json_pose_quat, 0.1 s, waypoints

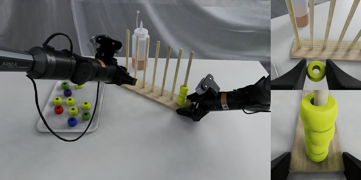R 432 -176 12, 39 72 -58, 87 -49 -2, 71. L 438 43 130, 71 -38 -60, -47 -88 0, 28. Camera -62 -20 513, 74 3 -67, 5 -100 2
{"right": {"position": [0.432, -0.176, 0.012], "rotation": [0.239, -0.770, -0.442, -0.393], "gripper": 0.071}, "left": {"position": [0.438, 0.043, 0.130], "rotation": [0.110, 0.867, -0.218, 0.435], "gripper": 0.028}}

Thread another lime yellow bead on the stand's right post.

{"right": {"position": [0.432, -0.177, 0.012], "rotation": [0.240, -0.771, -0.440, -0.393], "gripper": 0.063}, "left": {"position": [0.423, -0.017, 0.174], "rotation": [0.135, 0.852, -0.262, 0.433], "gripper": 0.012}}
